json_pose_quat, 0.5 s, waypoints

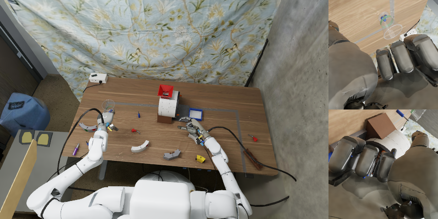R 543 -78 138, 4 95 -30, -98 10 18, 45, tips -41 -145 235, -37 -202 236, -9 -152 134, 12 -153 130, 32 -157 124. L 497 356 191, 24 10 -97, 90 36 26, 95, tips -66 118 226, -70 232 225, -23 155 128, -2 156 126, 18 164 119. Camera -106 5 1329, 54 2 -84, 6 -100 1
{"right": {"position": [0.543, -0.078, 0.138], "rotation": [0.385, -0.499, 0.634, 0.448], "gripper": 0.045, "thumb": [-0.041, -0.145, 0.235], "index": [-0.037, -0.202, 0.236], "middle": [-0.009, -0.152, 0.134], "ring": [0.012, -0.153, 0.130], "little": [0.032, -0.157, 0.124]}, "left": {"position": [0.497, 0.356, 0.191], "rotation": [0.071, 0.555, 0.822, 0.108], "gripper": 0.095, "thumb": [-0.066, 0.118, 0.226], "index": [-0.070, 0.232, 0.225], "middle": [-0.023, 0.155, 0.128], "ring": [-0.002, 0.156, 0.126], "little": [0.018, 0.164, 0.119]}}

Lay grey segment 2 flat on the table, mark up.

{"right": {"position": [0.467, -0.057, 0.121], "rotation": [0.256, -0.656, 0.649, 0.288], "gripper": 0.048, "index": [-0.037, -0.201, 0.236]}}
